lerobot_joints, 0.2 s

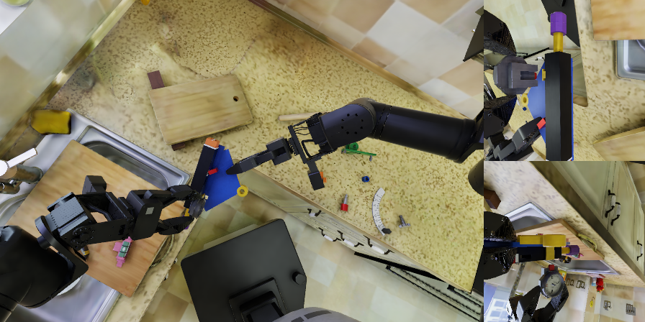R joints -94 -44 119 -85 44 -37 -27, 435 -15 155, -1 92 -40, -22 39 89, 6. L joints -116 55 -140 -99 -148 35 41, 377 102 189, -17 -70 -69, 69 -58 42, 54. Camera 363 79 799, 13 -20 -97, -36 -92 14
{"right_j1.pos": -93.9, "right_j2.pos": -44.1, "right_j3.pos": 119.3, "right_j4.pos": -85.1, "right_j5.pos": 44.3, "right_j6.pos": -36.8, "right_j7.pos": -27.2, "right_grip.pos": 7, "left_j1.pos": -116.0, "left_j2.pos": 55.2, "left_j3.pos": -139.5, "left_j4.pos": -99.0, "left_j5.pos": -147.6, "left_j6.pos": 35.2, "left_j7.pos": 41.3, "left_grip.pos": 58}

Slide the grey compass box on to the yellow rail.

{"right_j1.pos": -93.9, "right_j2.pos": -44.1, "right_j3.pos": 119.3, "right_j4.pos": -85.1, "right_j5.pos": 44.3, "right_j6.pos": -36.8, "right_j7.pos": -27.2, "right_grip.pos": 0, "left_j1.pos": -115.6, "left_j2.pos": 55.3, "left_j3.pos": -139.6, "left_j4.pos": -99.5, "left_j5.pos": -148.7, "left_j6.pos": 34.4, "left_j7.pos": 39.8, "left_grip.pos": 14}
